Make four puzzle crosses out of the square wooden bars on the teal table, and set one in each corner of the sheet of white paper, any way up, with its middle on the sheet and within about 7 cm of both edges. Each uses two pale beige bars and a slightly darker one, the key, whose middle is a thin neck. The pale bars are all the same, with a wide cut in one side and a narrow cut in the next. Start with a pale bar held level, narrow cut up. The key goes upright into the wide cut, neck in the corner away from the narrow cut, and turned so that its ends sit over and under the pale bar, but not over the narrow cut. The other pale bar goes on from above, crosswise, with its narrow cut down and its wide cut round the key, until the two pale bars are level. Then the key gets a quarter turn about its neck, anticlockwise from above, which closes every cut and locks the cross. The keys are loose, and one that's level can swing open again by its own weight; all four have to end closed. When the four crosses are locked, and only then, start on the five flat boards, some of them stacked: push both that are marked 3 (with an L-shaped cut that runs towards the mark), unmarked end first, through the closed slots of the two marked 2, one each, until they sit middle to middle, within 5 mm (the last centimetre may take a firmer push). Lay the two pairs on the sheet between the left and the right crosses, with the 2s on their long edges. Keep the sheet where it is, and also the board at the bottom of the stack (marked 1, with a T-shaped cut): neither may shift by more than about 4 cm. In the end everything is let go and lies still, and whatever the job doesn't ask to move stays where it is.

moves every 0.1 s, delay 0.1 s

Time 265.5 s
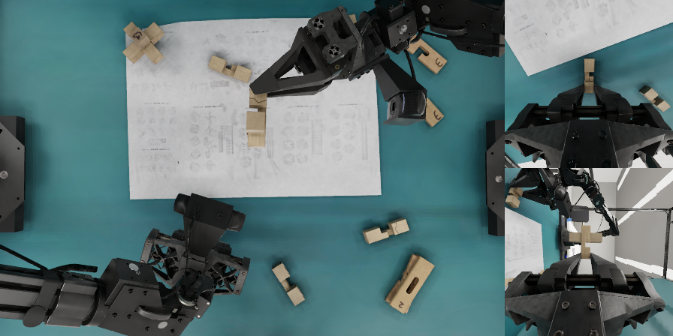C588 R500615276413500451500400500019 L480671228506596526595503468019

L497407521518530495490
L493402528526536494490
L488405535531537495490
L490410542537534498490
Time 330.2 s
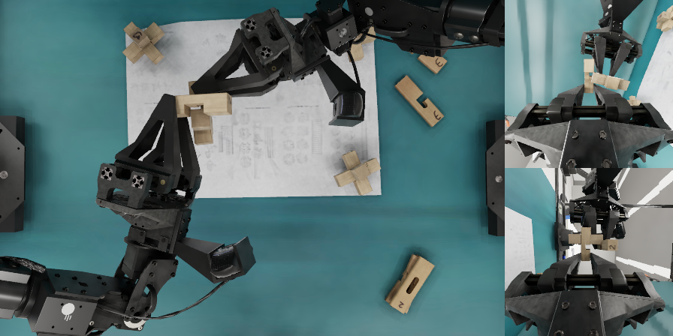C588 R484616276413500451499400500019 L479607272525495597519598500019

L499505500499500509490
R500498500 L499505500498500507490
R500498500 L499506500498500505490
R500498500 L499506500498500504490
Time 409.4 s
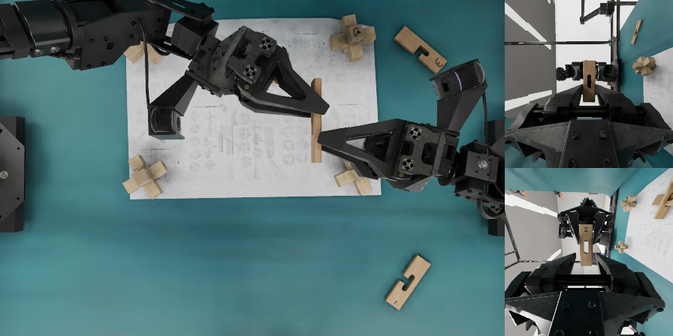C588 R517615264403499526499600501044 L519616270585500448500600500027

R500500495 L500499505
R500500496 L500499505
R516506500504500496500 L500499504
R532513504508501491500 L500500504
R534532522517503477500 L500500503
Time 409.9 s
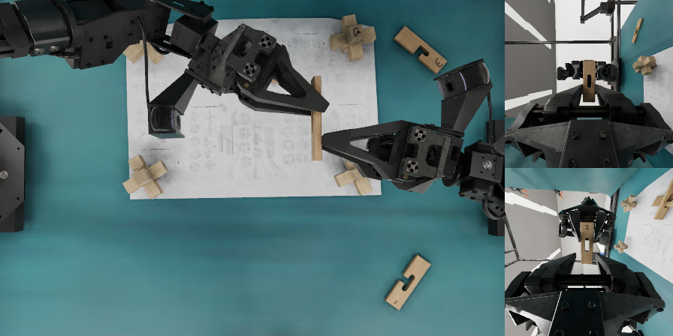C588 R521615264403501525502600505044 L519615271586500449500600500027

R526549537525504466500
R524559550528504459505
R526560552527501456505
R533558550523497454500
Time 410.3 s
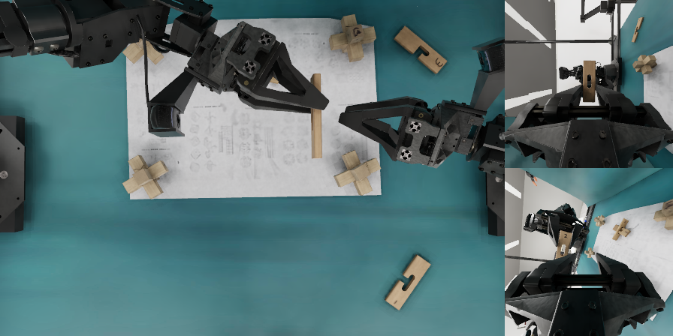C588 R529630275410529531539586532047 L519615272586500449500600500027

R538553550520494454500
R549550547516490453500
R557548544512488452500
R568542536505484452500
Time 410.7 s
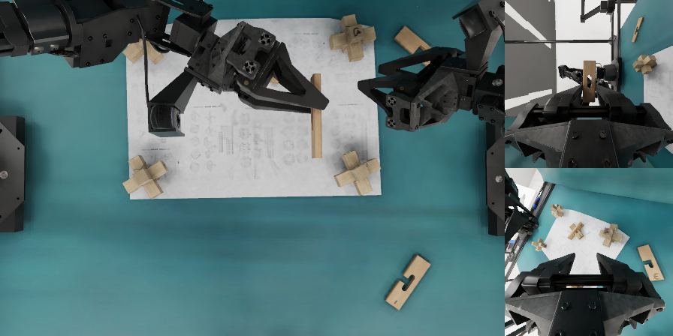C588 R543648290434567535572542555048 L519615272586500449500600500027

R577537530500481453500
R574527518492483461500
R569520509489485468500
R542512503491492481500
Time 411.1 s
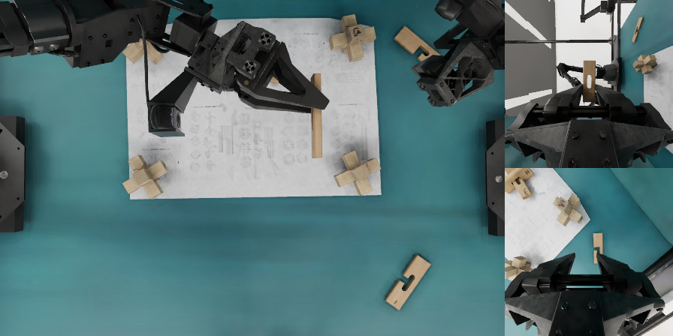C588 R571659299474594521566502576048 L519615272586500449500600500027

R519506501495498492500
R505503499498500498500
R502502500
R502502500
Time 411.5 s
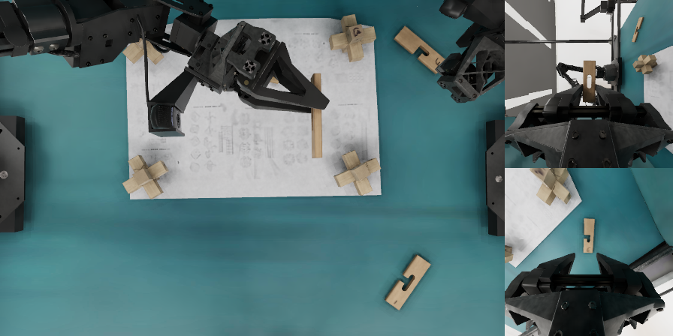C588 R576660299480596517563500577048 L519615272586500449500600500027

R502502500
R501502500
hold
hold
hold
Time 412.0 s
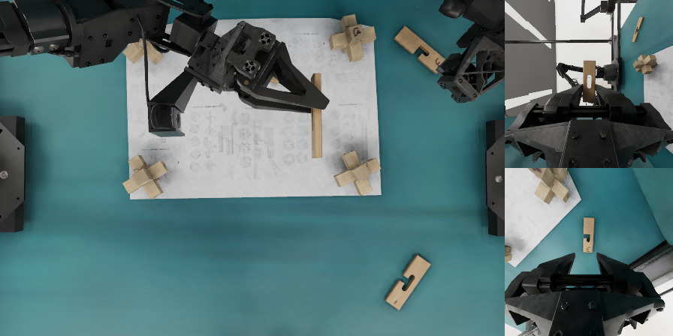C588 R576661299480597516564500577048 L519615272586500449500600500027

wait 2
R501509503500502500500
R501518506500503500500
R502523504
R503524500
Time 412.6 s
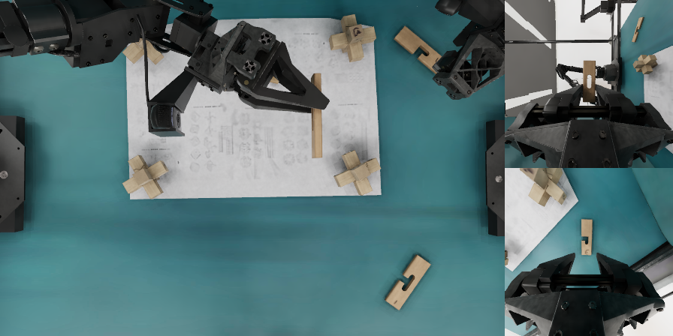C588 R576664301480597517566500576048 L519615272586500449500600500027

R504523496
R504522495
R504517495
R504513495
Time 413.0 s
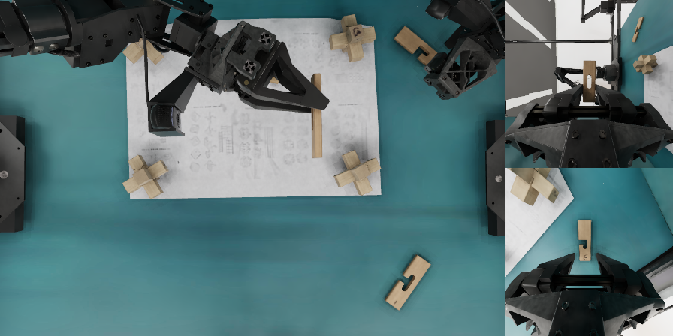C588 R575671302480596517566500575048 L519615272586500449500600500027

R504508495
R505507494
R504505494
R504504494
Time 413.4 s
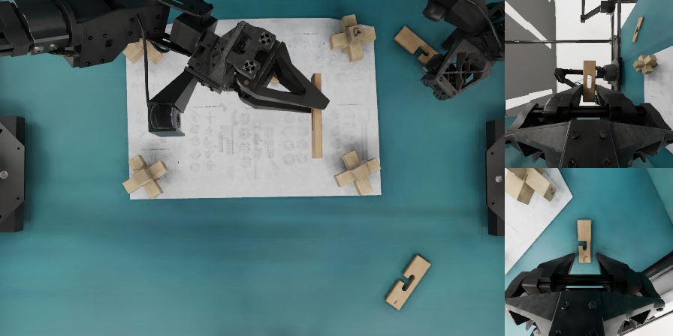C588 R575673302480596517566500575048 L519615272586500449500600500027

R505503494
R505503494
R503502496
R502501498
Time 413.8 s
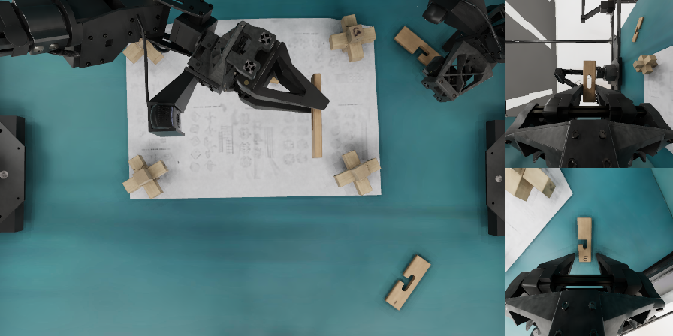C588 R576673301480597517566500575048 L519615272586500449500600500027

R501501498
R501501498
R501501498
R501501498
R501501498
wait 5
R500500499499500500460
R501500499499500500460
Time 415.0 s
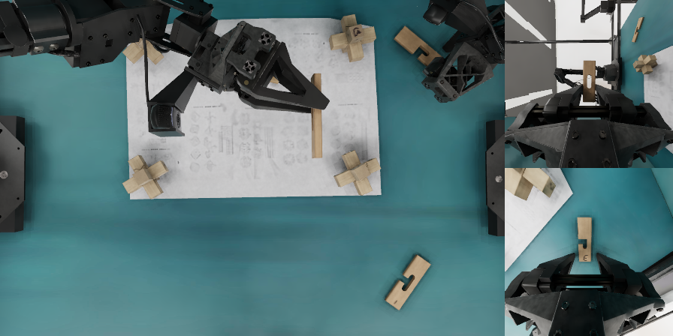C588 R576673301480597517566500575042 L519615272586500449500600500027

R500500500500500500466
R500501500500501500474
R500501500500500500474
R500501500500500500474
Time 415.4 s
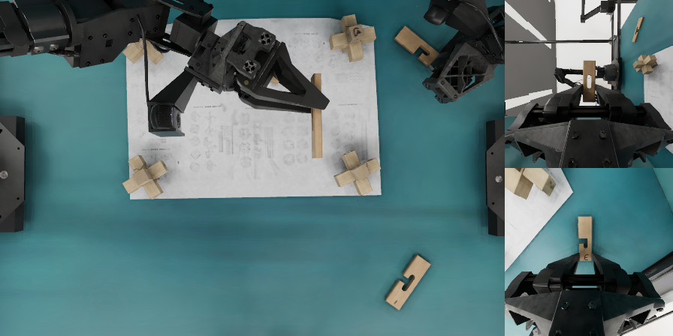C588 R576673301480597517566501575027 L519615272586500449500600500027

R498482500500499500490
R495463500499498500490
R478442495501486504490
R461430492503475508490
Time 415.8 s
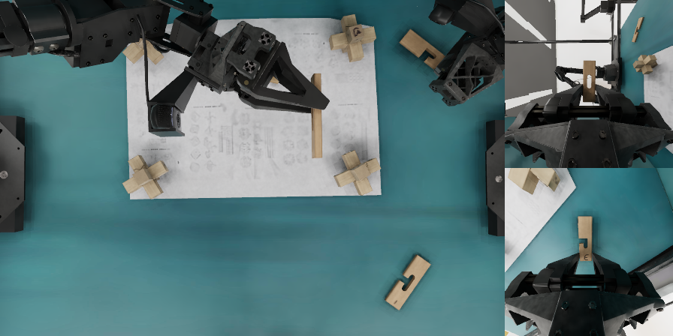C588 R577668298482597513564502577027 L519615272586500449500600500027

R450429481503466512490
R447430474503463515490
R448431466503461517490
R450431462503461518490
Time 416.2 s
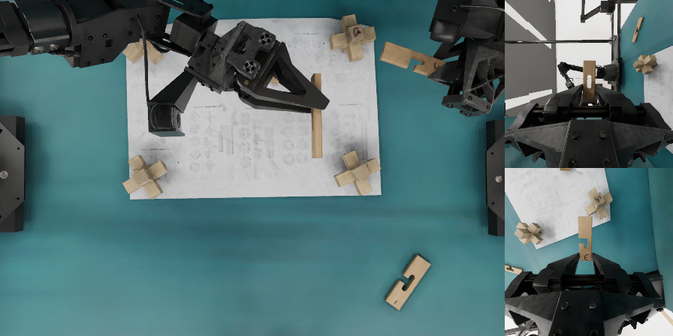C588 R563647290467594503527507596027 L519615272586500449500600500027

R452433461503462519490
R455435460503464519490
R458451473503476515490
R460467486502486511490
